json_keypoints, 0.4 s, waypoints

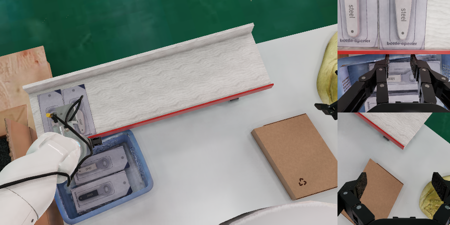R 432 -379 295, 41 34 -85, 63 -77 0, 97. L 506 241 104, 26 0 -96, 2 -100 0, 34. Camera 226 73 1201, 27 -7 -96, -27 -96 0
{"right": {"points": [382.7, -419.4, 396.1, 395.4, -333.7, 294.5, 469.5, -424.5, 294.7]}, "left": {"points": [474.2, 240.8, 219.6, 506.6, 214.1, 104.0, 505.3, 268.0, 103.7]}}

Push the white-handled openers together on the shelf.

{"right": {"points": [382.7, -419.5, 396.1, 395.3, -333.7, 294.5, 469.4, -424.5, 294.7]}, "left": {"points": [476.7, 238.2, 220.7, 510.0, 210.4, 105.6, 509.0, 264.7, 105.0]}}
